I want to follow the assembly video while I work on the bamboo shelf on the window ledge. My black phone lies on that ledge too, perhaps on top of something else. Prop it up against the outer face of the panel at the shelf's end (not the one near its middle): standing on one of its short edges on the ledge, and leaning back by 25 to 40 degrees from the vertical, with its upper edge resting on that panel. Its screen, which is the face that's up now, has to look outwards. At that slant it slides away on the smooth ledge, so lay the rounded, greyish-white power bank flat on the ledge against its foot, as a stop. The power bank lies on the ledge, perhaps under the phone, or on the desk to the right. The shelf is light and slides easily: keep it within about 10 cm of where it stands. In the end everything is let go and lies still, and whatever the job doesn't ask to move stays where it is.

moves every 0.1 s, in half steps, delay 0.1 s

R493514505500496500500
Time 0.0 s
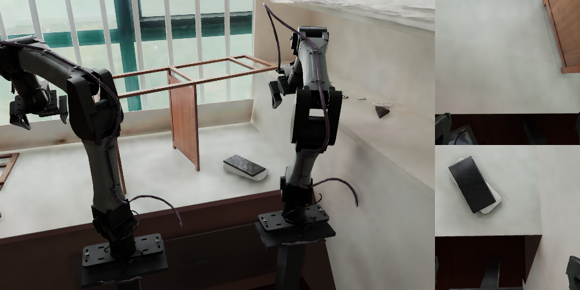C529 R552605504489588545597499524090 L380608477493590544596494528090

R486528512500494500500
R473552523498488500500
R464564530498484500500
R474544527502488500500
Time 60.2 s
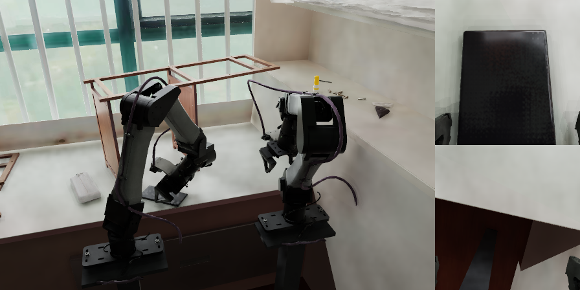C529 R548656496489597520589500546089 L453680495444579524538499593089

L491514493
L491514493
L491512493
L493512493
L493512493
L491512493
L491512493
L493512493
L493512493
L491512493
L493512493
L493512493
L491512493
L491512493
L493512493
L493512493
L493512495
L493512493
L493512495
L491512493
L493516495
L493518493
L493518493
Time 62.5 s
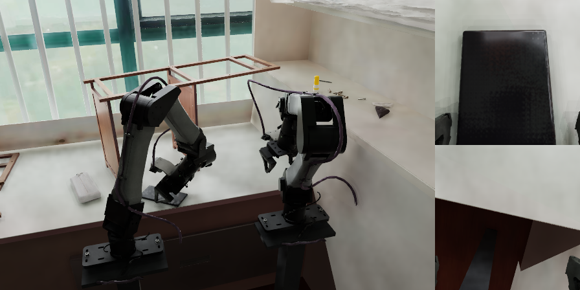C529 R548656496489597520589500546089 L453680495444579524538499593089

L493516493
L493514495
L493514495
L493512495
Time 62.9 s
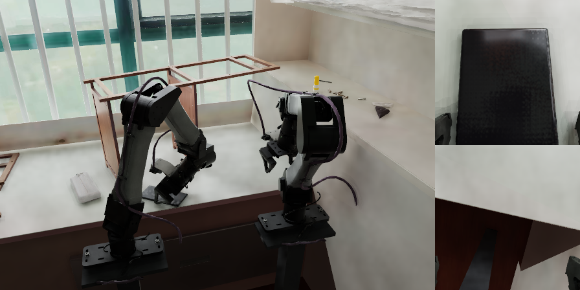C529 R548656496489597520589500546089 L453681495444579524538500592089

L493510495
L495510495
L495512495
L495512495
L495510495
L495510495
L495510495
L495512495
L495512495
L497510494
L497510494
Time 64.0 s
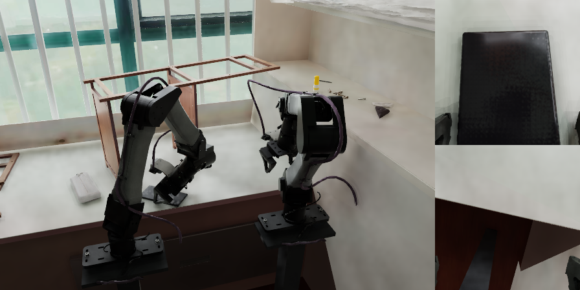C529 R548656496489597520589500546089 L452681495443579524539500592089

L497510494
L497510494498498498460
L497510494498498498460
L499510496500498498460
L502510498500498498460
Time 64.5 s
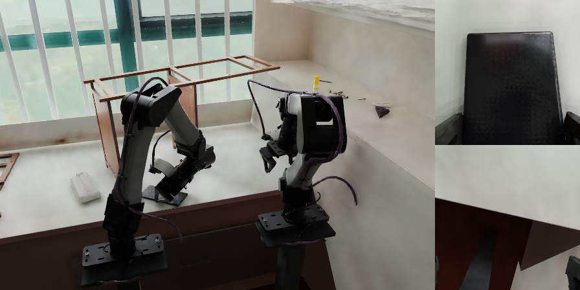C529 R548656496489597520589500546089 L452681494443578524539501592072

L501510496500498498460
L500510498
L499510496
L502510498
L501510496
L500510498
L499510496
L502510498
L501510496
L499510496
L502510498
L499510496
L501510496
L502510498
L502510498
L499510496
L502510498
L501510496
L502510498
L500510498
L501510496
L501510496
L501510496
L501510496
L502510498
L499510496
L499494496
L502476498
L499446496
L499416496
L486412476498492488490
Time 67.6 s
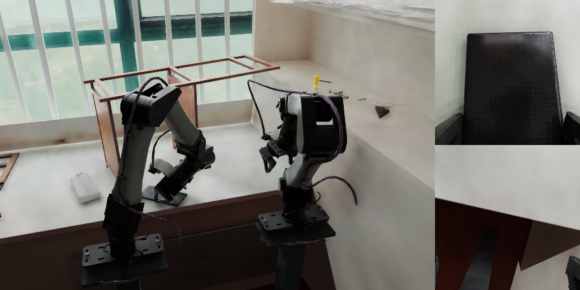C529 R548656496489597520589500546089 L451680493442578522539502592072

L472422456501488480490
L457442434496484476490
L446462418490482475490
L448470419489482471490
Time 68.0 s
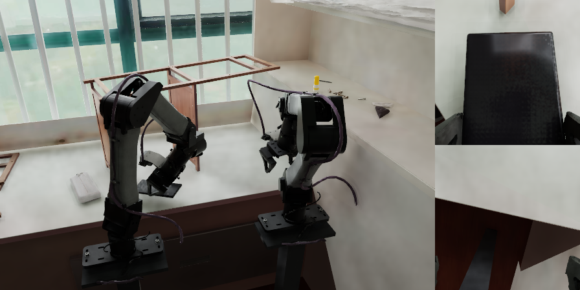C529 R548656496489597520589500546089 L448670489448582521534497594072

L453470427493482471490
L452468431495482468490
L451470437495484468490
L454474443495486470490
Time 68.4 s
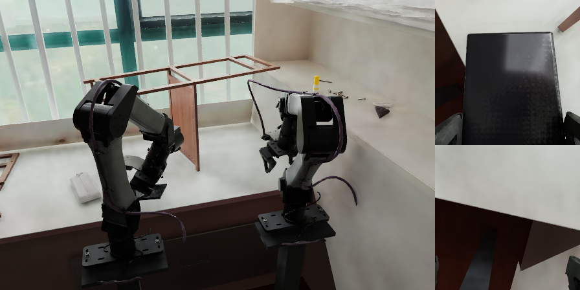C529 R548656496489597520589500546089 L437666477459590511518496598072

L451474447495488468490
L447472452496488466490
L457474463497492470490
L457472473499492468490
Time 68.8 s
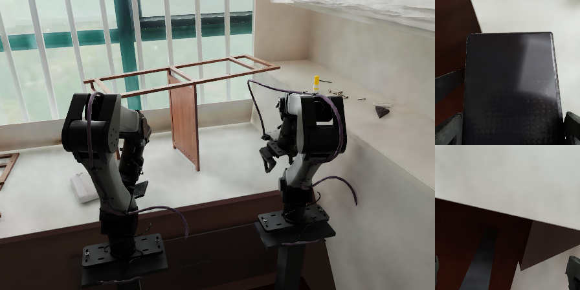C529 R548656496489597520589500546089 L425663469471596505501495600072

L452472482500492464490
L463470494505494469490
L459462519511496468490
L457462535513496465490
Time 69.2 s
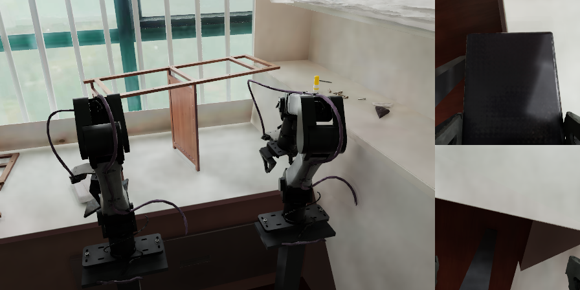C529 R548656496489597520589500546089 L415661463485599499487498599072

L463466535512494472490
L462464549514494473490
L465464559515492469490
L467466556515490471490
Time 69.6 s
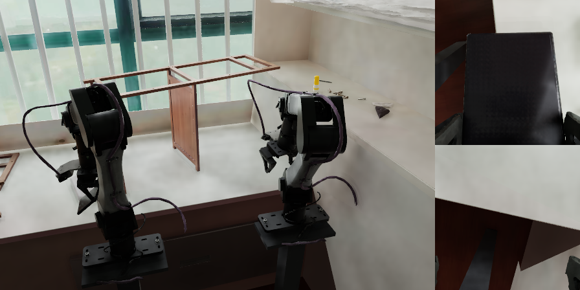C529 R548656496489597520589500546089 L407658467500600500478500598072

L464464563518488473490
L473464569517488471490
L476464573517488471490
L475466579517484471490
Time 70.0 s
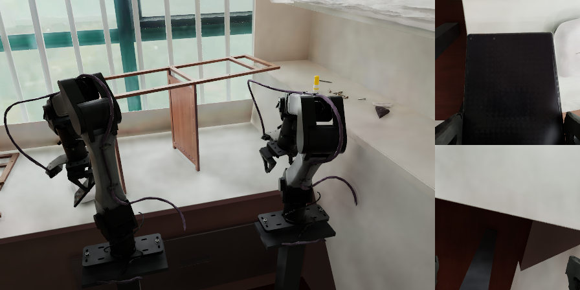C529 R548656496489597520589500546089 L399656476512599504469500595072

L483464582517484469490
L484464586517482467490
L489466591518480464490
L495466592518480464490
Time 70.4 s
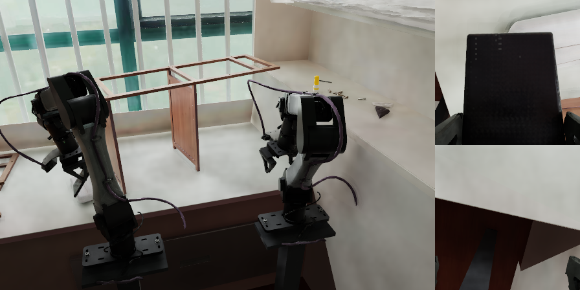C529 R548656496489597520589500546089 L393655489524597510463500593072

L501466589516480465490
L508466572515484471490
L514464562514486473490
L519464556512488476490
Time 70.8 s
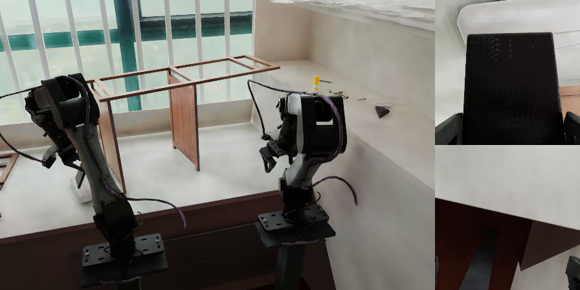C529 R548656496489597520589500546089 L389655501534593517455500589072

L515466554513490478490
L516468550513492480490
L519468543513492480490
L522468535511494482490
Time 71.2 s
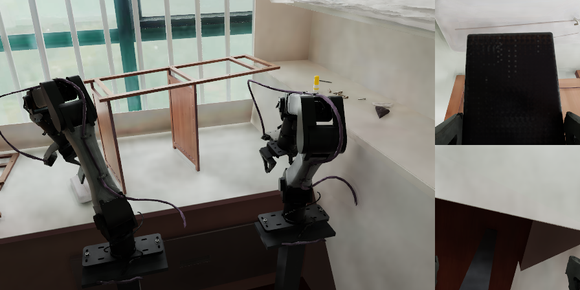C529 R548656496489597520589500546089 L388655507539590521451501587072

L525468530510496486490
L529470528510498488490
L533470527509498490490
L533472527509498490490
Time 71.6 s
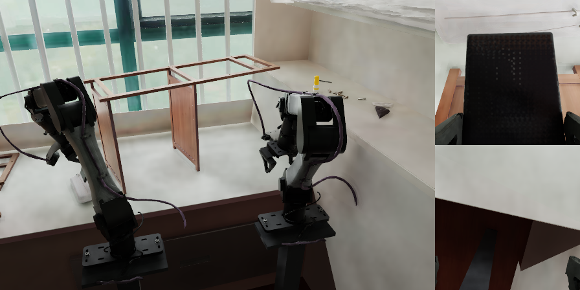C529 R548656496489597520589500546089 L389655509541588522450502587072

L531474527509496490490
L524472524511496492490
L520474521511498492490
L515474518511498492490
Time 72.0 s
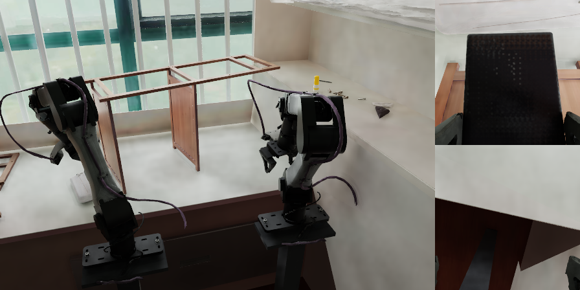C529 R548656496489597520589500546089 L391655511542588521450503586072

L517474515511498492490
L517474515511498492490
L517474515511498492490
L516474513511498492490
L516472513511498492490
L514474512509498494490
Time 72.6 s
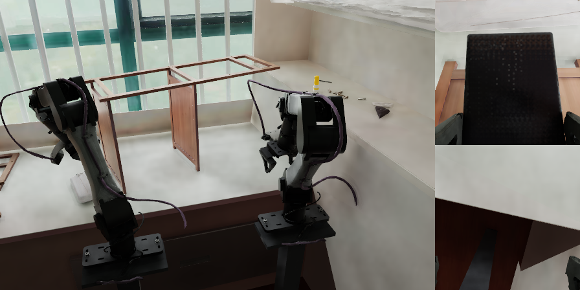C529 R548656496489597520589500546089 L392655511543588522449503586072

L512474512509500494490
L512474510507500495490
L512474510508500497490
L512476510508500497490
L512476510508500497490
L512476510508500497490
L510476511508500497490
L510476511508500497490
L510476509508500497490
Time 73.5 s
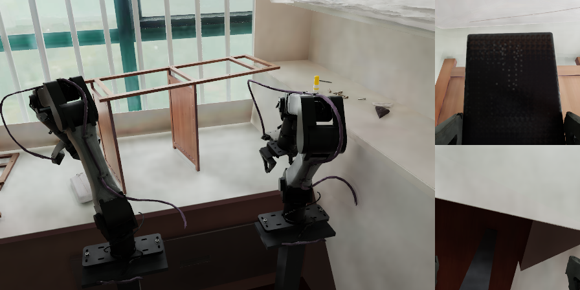C529 R548656496489597520589500546089 L392655512543587523449503586072

L508476509508500497490
L508476509508500497490
L507478507508500497490
L507478507506500497490
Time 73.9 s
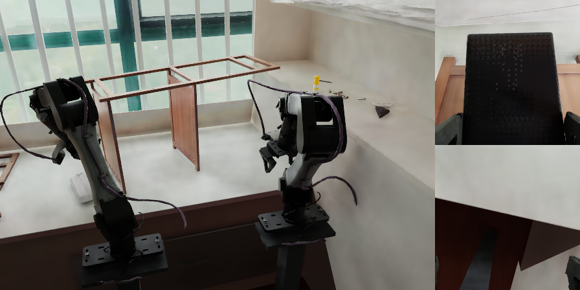C529 R548656496489597520589500546089 L392655512544587523449503586072

L507478507506500499490
L505478507506500499490
L505478507506500499490
L524478508507498495490
L540480510511496492490
L540486510511496492490
L527484514512498496490
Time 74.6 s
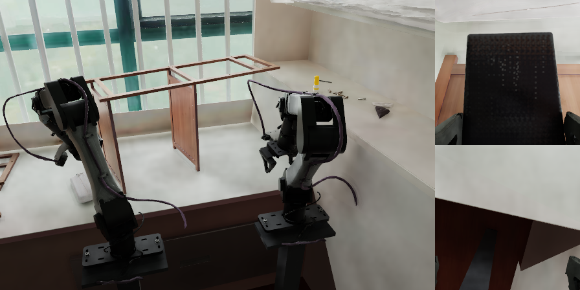C529 R548656496489597520589500546089 L396656511546586522449505586072

L507488519514498500490
L499498516514498502490
L502510510510498500490
L500516510510498500490
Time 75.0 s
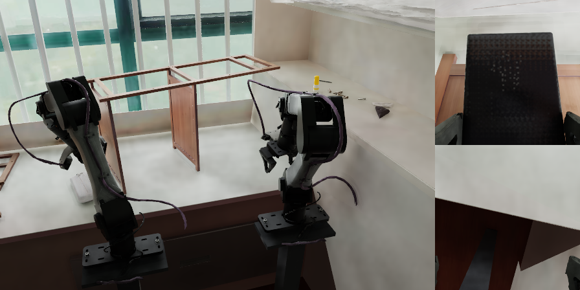C529 R548656496489597520589500546089 L398659512547585524449505586072

L496518511505498507490
L494518511502498514490
L493512509500498514490
L491508506495500521490
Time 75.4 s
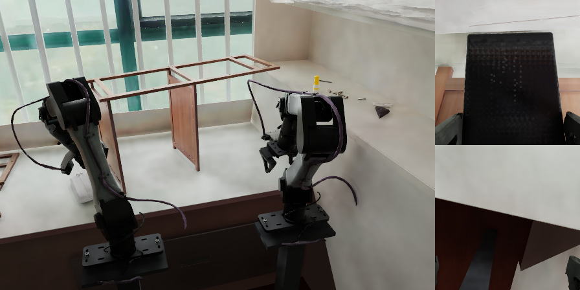C529 R548656496489597520589500546089 L398664512545586524448503585072

L486504502492500526490
L486500502494500523490
L486498500492498524490
L484498499490498526490
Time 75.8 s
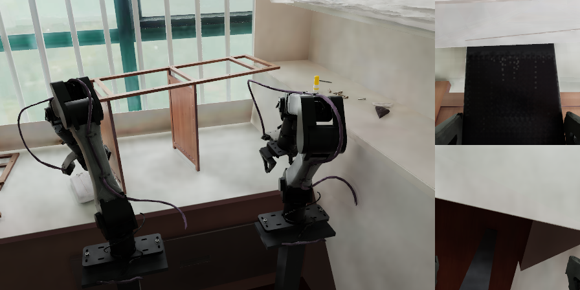C529 R548656496489597520589500546089 L398667512538591519449503586072

L483504497492498524490
L483508497495498519490
L485506494498498512490
L485504494498498511490
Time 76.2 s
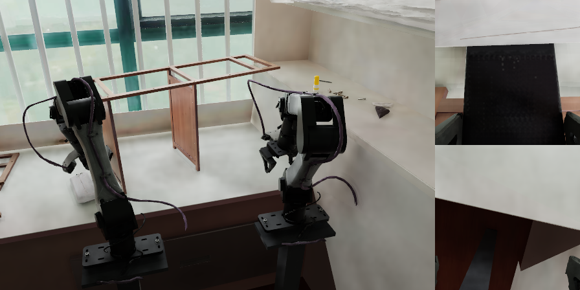C529 R548656496489597520589500546089 L398668513532593517449502586072

L487504494497498509490
L487504494497498509490
L489504494497498509490
L488504492497498509490
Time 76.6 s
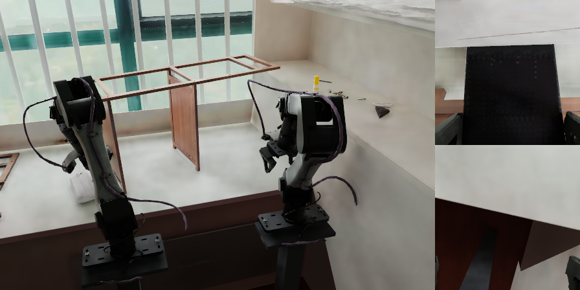C529 R548656496489597520589500546089 L397668513531593518449501586072

L490504491495500507490
L490502491495500507490
L490502491495500507490
L490502491495500507490
L488502492495500507490
L490502491495500507490
L490502491495500507490
L490502491495500507490
L490502491495498507490
L490502491497498507490
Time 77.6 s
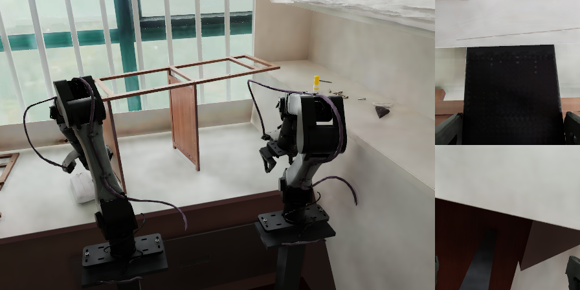C529 R548656496489597520589500546089 L397668513531594518449501586072

L491502493497498507490
L491502493
L493502493
L493502493497500505519
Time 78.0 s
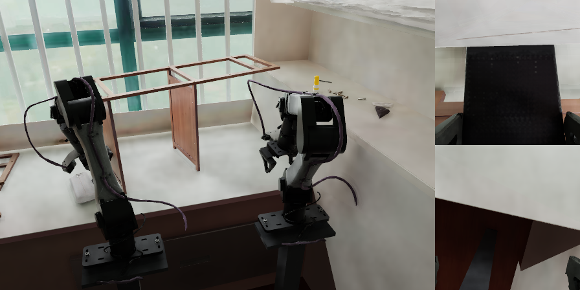C529 R548656496489597520589500546089 L397668513530594517449501586072

L493502493497500505519
L493502493499500504517
hold
hold
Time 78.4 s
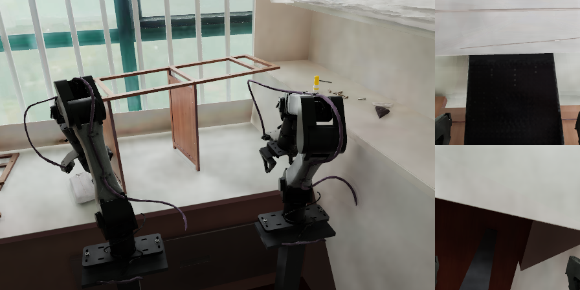C529 R548656496489597520589500546089 L396669512527595515449501586089

L501496504
L496480503
L492464499
L487436494502500502500
L482410491
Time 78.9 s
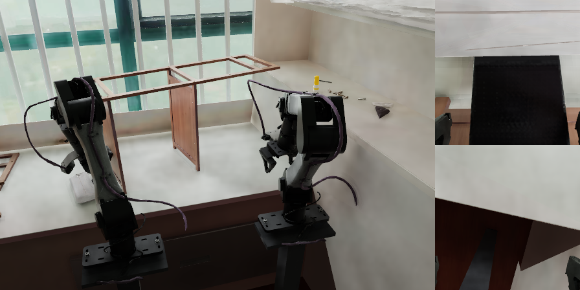C529 R548656496489597520589500546089 L396668511528595514448503586089

L482390487500500510500
L490382477496502513500
L498400476494502511500
L502422473491502510500
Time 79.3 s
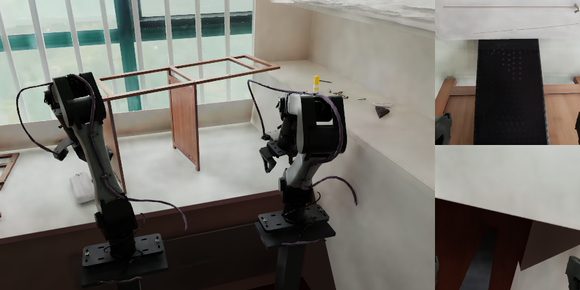C529 R548656496489597520589500546089 L393655511523596515447500585089

L504452477493502505500
L506470485
L505478493
L504478499
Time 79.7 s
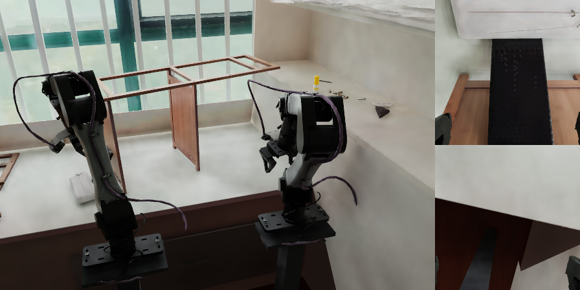C529 R548656496489597520589500546089 L392649508521597510447502585089

L503478504
L503478504
L503478504
L503478504
L503478504
L503478504
L501478506
L501484506
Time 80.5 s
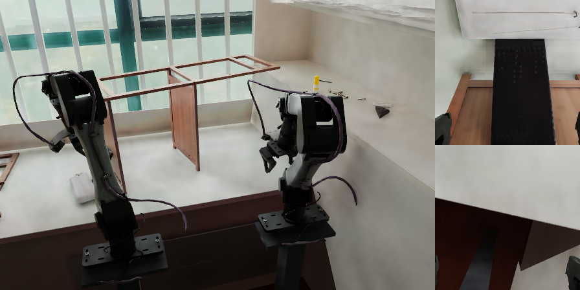C529 R548656496489597520589500546089 L393648507520597510448502585089

L501490504
L502492502
L502492502
L502492502
L503492504
L503492504
L503494504
L501494504
L500494502
L500494502
L500494502
L500494502
L500494502
L500496502
L500496502
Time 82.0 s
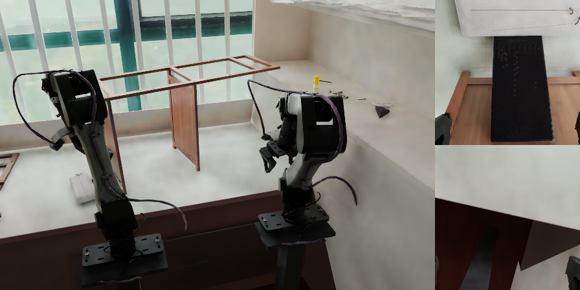C529 R548656496489597520589500546089 L393647507520597511448501585089

hold
hold
hold
hold
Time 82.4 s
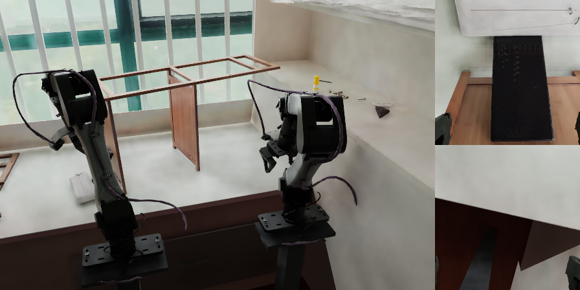C529 R548656496489597520589500546089 L393647507520597511448501585089

hold
hold
hold
hold
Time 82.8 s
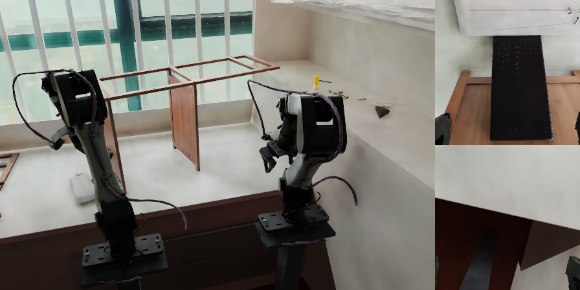C529 R548656496489597520589500546089 L393647507519597511448501585089

hold
hold
hold
hold
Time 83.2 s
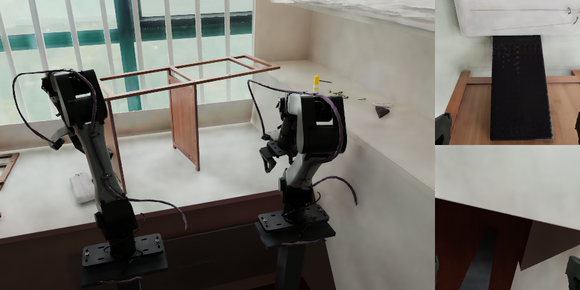C529 R548656496489597520589500546089 L393647507519597511448501585089

done
